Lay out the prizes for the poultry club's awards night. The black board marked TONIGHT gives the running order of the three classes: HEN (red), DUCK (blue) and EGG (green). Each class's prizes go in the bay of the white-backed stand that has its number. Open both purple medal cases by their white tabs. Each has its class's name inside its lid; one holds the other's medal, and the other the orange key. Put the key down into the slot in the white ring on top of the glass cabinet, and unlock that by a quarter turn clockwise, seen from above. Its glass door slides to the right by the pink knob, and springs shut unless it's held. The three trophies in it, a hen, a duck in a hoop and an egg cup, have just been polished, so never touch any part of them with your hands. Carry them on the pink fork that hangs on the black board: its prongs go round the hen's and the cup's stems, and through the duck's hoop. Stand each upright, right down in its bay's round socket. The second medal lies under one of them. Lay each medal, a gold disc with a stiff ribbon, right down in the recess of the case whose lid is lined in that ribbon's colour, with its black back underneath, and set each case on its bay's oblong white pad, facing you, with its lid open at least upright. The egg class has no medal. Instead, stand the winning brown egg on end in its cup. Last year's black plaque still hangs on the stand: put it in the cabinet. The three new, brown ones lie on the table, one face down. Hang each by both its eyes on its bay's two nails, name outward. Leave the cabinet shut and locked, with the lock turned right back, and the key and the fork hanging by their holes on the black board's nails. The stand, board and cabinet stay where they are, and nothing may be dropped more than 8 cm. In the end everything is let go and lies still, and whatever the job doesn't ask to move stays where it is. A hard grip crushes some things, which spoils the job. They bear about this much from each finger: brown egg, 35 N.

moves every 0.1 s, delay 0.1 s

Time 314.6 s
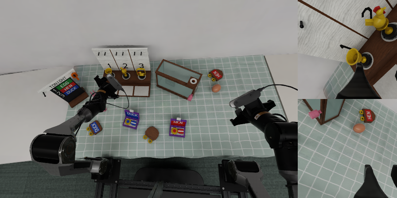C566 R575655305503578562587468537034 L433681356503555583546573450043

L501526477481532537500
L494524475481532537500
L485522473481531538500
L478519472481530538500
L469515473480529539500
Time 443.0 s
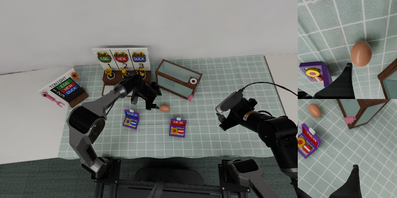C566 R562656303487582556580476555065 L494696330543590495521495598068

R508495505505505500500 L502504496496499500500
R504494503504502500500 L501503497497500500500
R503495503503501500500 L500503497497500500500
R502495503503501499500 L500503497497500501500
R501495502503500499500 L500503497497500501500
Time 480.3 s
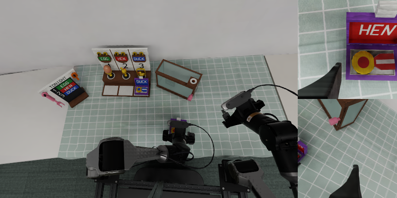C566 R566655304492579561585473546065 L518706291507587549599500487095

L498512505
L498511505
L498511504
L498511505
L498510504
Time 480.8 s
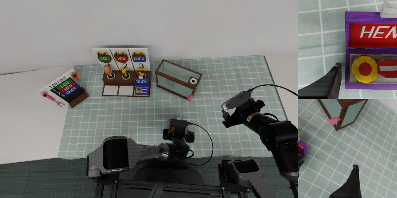C566 R566655304492579561585473546065 L518709293507587549599500487095

L497508503
L497505502
L497504501
L497503500
L497503500
L497503500
L497503500
L497503500
L497503500
L497503500
L498503500
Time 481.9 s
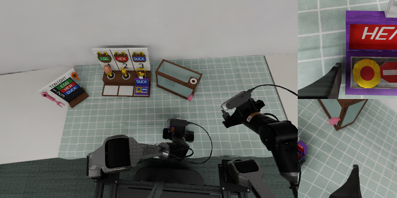C566 R566655304492579561585473546065 L518711294507587549599500487095

L499502500
hold
hold
L500500500500500500460
L499500500500500500460
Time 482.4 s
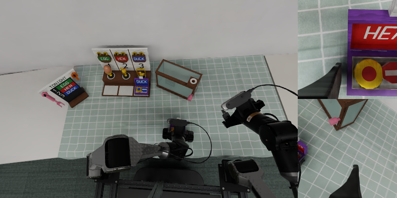C566 R566655304492579561585473546065 L518712294507587549599500487087

L499500500500500500460
L500500500500500500460
L499500500500500500460
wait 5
L499490500
L499480500
L495474508
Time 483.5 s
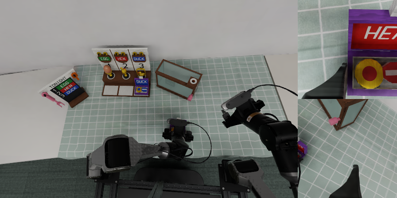C566 R566655304492579561585473546065 L517711294507587549599500486080

L492470518
L487474529
L482480537501498500490
L483486534
L483488533
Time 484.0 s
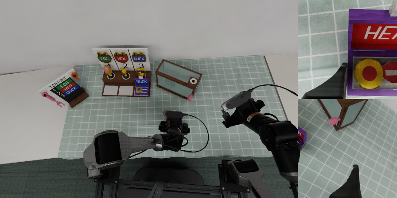C566 R566655304492579561585473546065 L512705304505587549599501488080

L482488534
L484488531
L483488532502501498490
L480489533
L481489531
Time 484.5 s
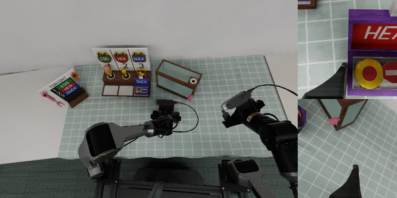C566 R566655304492579561585473546065 L502704317503588548600502490080

L480488531502501498490
L478488532
L480489529502501498490
L478490528502501498490
L475490529
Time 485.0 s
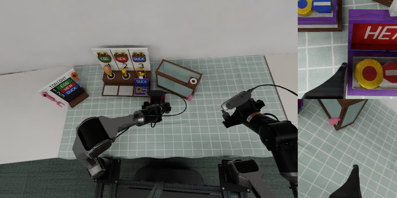C566 R566655304492579561585473546065 L491703329502588548600502492080

L477490527502502498490
L475490526502501498490
L473490526
L475491524502501498490
L473491523503501498490
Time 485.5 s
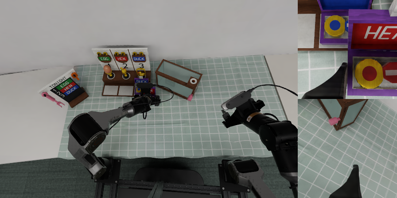C566 R566655304492579561585473546065 L478703339502588548600502492080

L471491523503501498490
L473491522503501498490
L472491521503501498490
L469492521503500498490
L472492519503500498490
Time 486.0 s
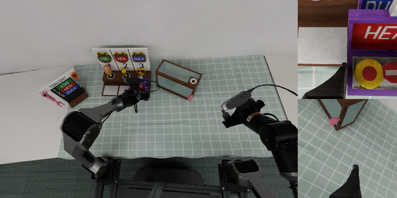C566 R566655304492579561585473546065 L464704347501588547600503493080

L472492518503501497490
L473493516503501498490
L476494514503501498490
L482494512
L486495510
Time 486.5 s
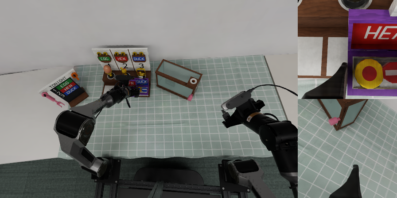C566 R566655304492579561585473546065 L452704352502588548600502493080

L489496509
L492496510502501498490
L495495510502501498490
L496496509503501498490
L499494510503501498490
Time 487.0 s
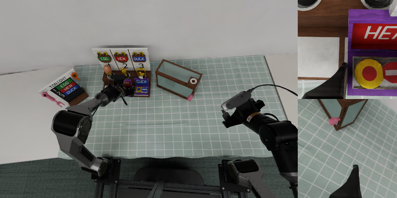C566 R566655304492579561585473546065 L445705353501589547600502494080

L502496511504501498490
L503498510503501498490
L504500511503500498490
L504497511503500498490
L504494510504500498490
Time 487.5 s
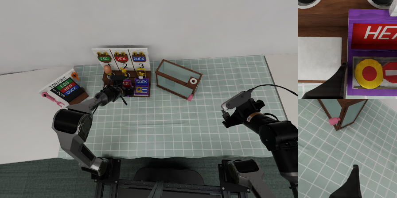C566 R566655304492579561585473546065 L444708353502589546600501493080

L504492510504501498490
L504491511504501498490
L504491510504501499490
L504491510504500499490
L504491510504500498490
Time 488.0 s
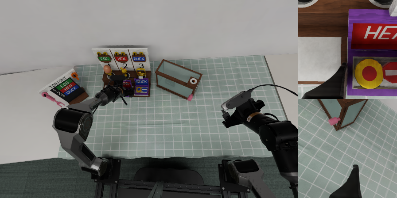C566 R566655304492579561585473546065 L444708354502589546600501493080

L504491510504500498490
L504491509504500498490
L505491509504500498490
L504491509504501499490
L504492509504501499490
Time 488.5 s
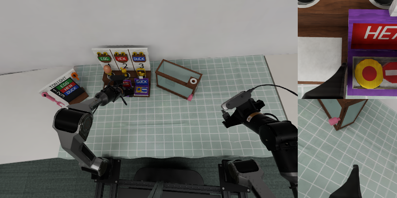C566 R566655304492579561585473546065 L444708354502589546600501494080

L504492509503501499490
L504492509503500498490
L504492509503500498490
L504491509504500498490
L504491509504500499490
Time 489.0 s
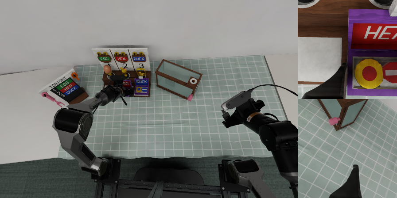C566 R566655304492579561585473546065 L444708354502589546600501494080

L504491509504501499490
L504491509503501499490
L504492509503501498490
L504492509503500498490
L504491509504500498490
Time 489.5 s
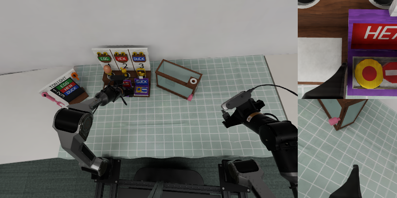C566 R566655304492579561585473546065 L444708354502589546600501493080

L504491509504500499490
L504491509504500498490
L503492509504500499490
L504492509503501499490
L504492508503501498490
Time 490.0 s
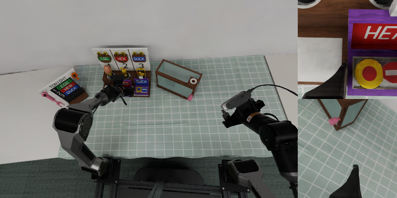C566 R566655304492579561585473546065 L444708354502588547600501494080

L504492508503501499490
L504492508503500498490
L504491509504500498490
L503492509504500499490
L504492509504500499490
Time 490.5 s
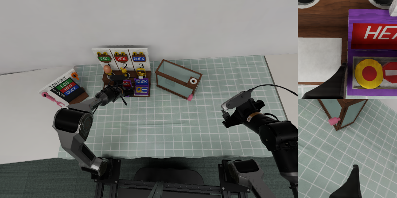C566 R566655304492579561585473546065 L444708354502589546600501493080

L504492508503500498490
L504492508503501498490
L504492508503501498490
L504492508503501499490
L504492508504500499490
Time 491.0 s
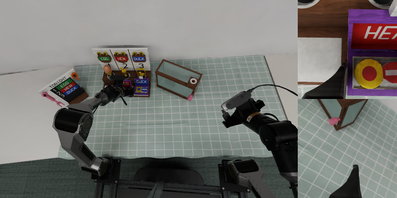C566 R566655304492579561585473546065 L444708354502589546600501493080

L504491509504500499490
L503492509503500498490
L504492508503501498490
L504492508503501499490
L505492508504501499490
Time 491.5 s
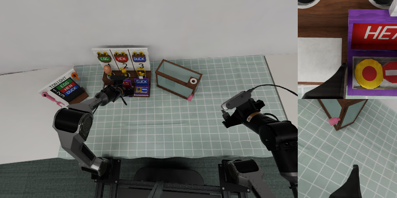C566 R566655304492579561585473546065 L444708354502589546600501493080

L504491509504500498490
L503492508503500498490
L504492508503500498490
L504492508503501499490
L504492508503501499490
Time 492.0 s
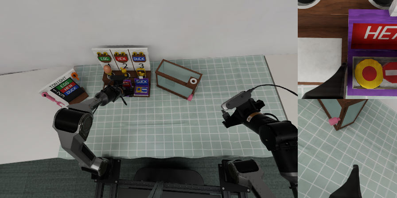C566 R566655304492579561585473546065 L444708354502588547600501494080

L504492508503500499490
L505488512503500499490
L507484516503500498490
L507484516503501499490
L506487512503501499490
L505490509503500499490
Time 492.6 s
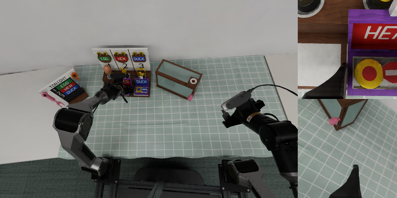C566 R566655304492579561585473546065 L445706356502588547600501494080

L504492508503500499490
L505492508503500499490
L505492508503501499490
L505491508503501499490
L505491508503501499490
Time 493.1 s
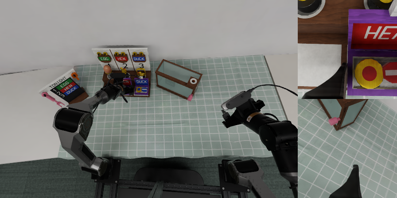C566 R566655304492579561585473546065 L445706356502588547600501494080

L505491508503501499490
L505491508503501499490
L505491508503501499490
L505491508503501499490
L505491508503501499490
L504492507
L504493506
L504493506
L504493506
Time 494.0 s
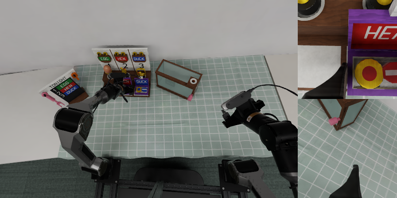C566 R566655304492579561585473546065 L445706357502588547600501494080

L504493506
L504493506
L504493506
L504494505
L503496504
L503496503
L502496503
L502497502
L502497502
L502497502
L502497502
L502497502
L502497502
L502497502
L502498501
L501498501
hold
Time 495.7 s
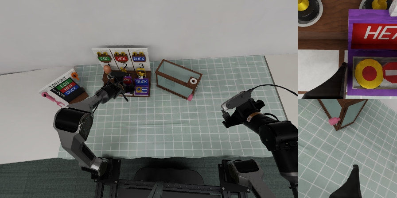C566 R566655304492579561585473546065 L446705358503587549600500493080

hold
L499501499
L498503497
L497505495
L496507493
L496505494
L497503496
L497501498
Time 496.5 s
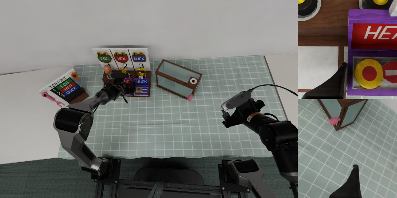C566 R566655304492579561585473546065 L446706356503587549600500493080

L497500498
L497500498
L497500498
L497501498
L497501498
L497501498
L497501498
L497501498
L497501498
L497501498
L498500499
hold
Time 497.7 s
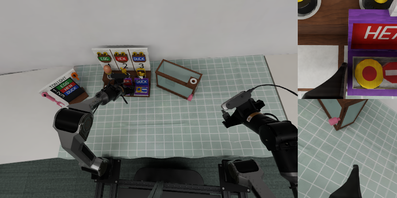C566 R566655304492579561585473546065 L446706356504587549600500493080

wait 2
L499501501
L499503502
L499504503
L499505504
L499505503
L500505502
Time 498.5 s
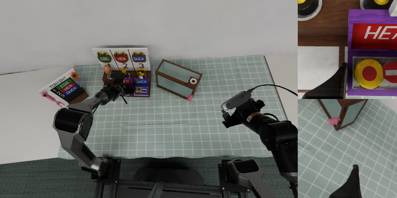C566 R566655304492579561585473546065 L445707356504587549600500493080

L500503502
L501503502
L500503502
L500503502
L500503502
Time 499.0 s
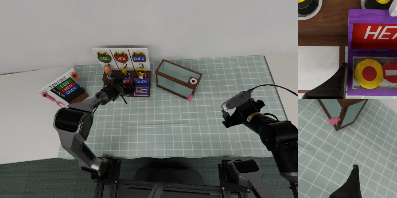C566 R566655304492579561585473546065 L445707357504587549600500493080

L500503502
L500503502
L501503502
L501503502
L500503502
L500503502
L500503502
L501503502
L501503502
L500503502
L500503502
L500503502
L500503502
L500502502
L501503502
L501503502
L500503502
L500503502
L500503502
L501503502
L501502502
L500502502
L500503502
L500503502
L501502502
L501503502
L500503502
L500503502
L500505502
L500507502
L500507502
L500507502
L500507501
L500506501
L500505501
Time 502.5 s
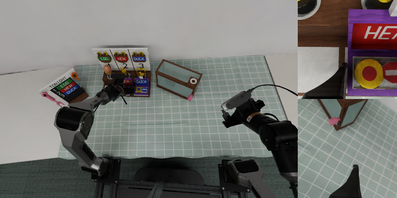C566 R566655304492579561585473546065 L445708357504587550600500493080

L500505500
L500505500499500500514
L500504500499500500513
L500505500498500500510
L499505499
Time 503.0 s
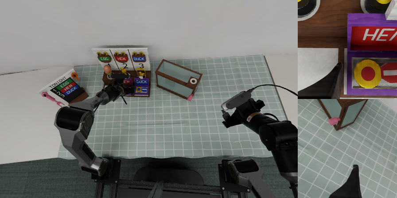C566 R566655304492579561585473546065 L446708357504586550600499493091

L499505499
L498506498
L498506498
L498506498
L498506498
L498506498
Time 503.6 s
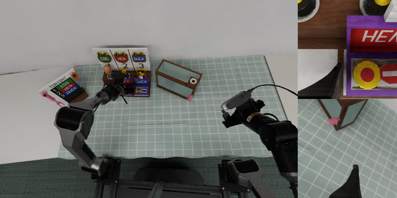C566 R566655304492579561585473546065 L446708358505586550600499492091

L498506498
L498506498
L498506498
L498505498
L498505498
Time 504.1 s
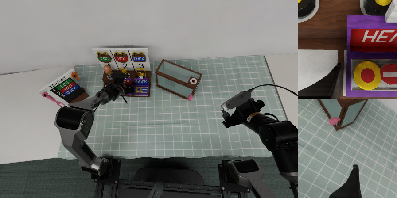C566 R566655304492579561585473546065 L446708358505586550600499492091

L499505498
L499505497
L498504498
L498504498
L498504498
L499504498
L499504498
L499504498
L498490489
L497476481
L489461477499497501500
L483453475500495500500
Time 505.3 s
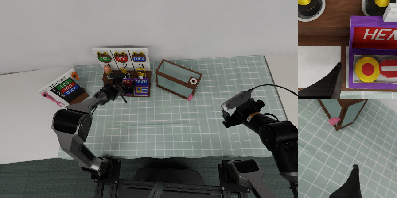C566 R566655304492579561585473546065 L445703356504587550600499494091

L467452473500490499500
L454454472501486499500
L449458468501484499500
L450462465501484498500
L455465461501485498500
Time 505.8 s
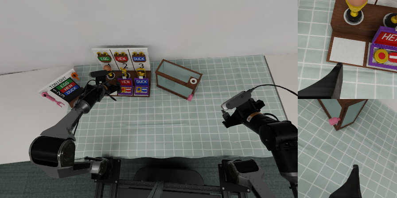C566 R566655304492579561585473546065 L429682347496584554599498510091

L459467459501485498500
L464470456501486497500
L468473454502486497500
L474476452502487497500
L478478451502487497500
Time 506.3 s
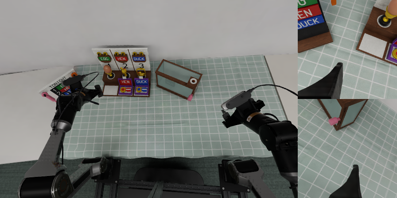C566 R566655304492579561585473546065 L412666331487582556595493531091

L483481450502488497500
L487483450502489497500
L492486450503489497500
L496489450503490497500
L499496467501494497500
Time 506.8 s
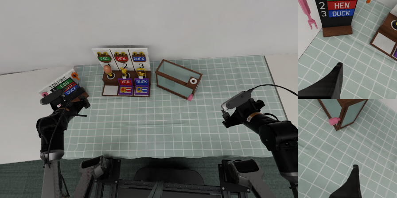C566 R566655304492579561585473546065 L404656312480579558587487548091

L502501483499498498500
L503503494
L502504498
L502504498
L502504498
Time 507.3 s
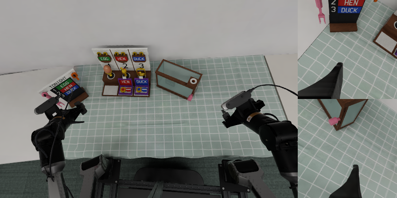C566 R566655304492579561585473546065 L403654305478578559585485551091

L502504498
L502504499
L502504499
L501503499
L501503499
L501503499
L502503499
L502503499
L501502499
L501502499
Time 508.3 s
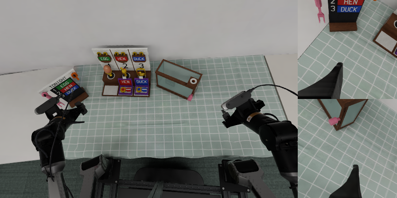C566 R566655304492579561585473546065 L404654305478578558585485551091

L501502499
L501502499
L501502499
L501502499
L501502499
